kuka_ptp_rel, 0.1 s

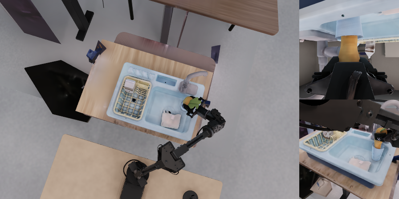R joints -42 27 -6 61 98 65, 350 -125 118, 37 85 -38, -91 41 4, 32. Camera 117 -14 1180, 18 5 -98, 28 -96 0

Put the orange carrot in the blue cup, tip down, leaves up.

PTP_REL {A1 -0.03, A2 0.39, A3 0.43, A4 -0.08, A5 -0.38, A6 -0.81}
GRIP(0.0)
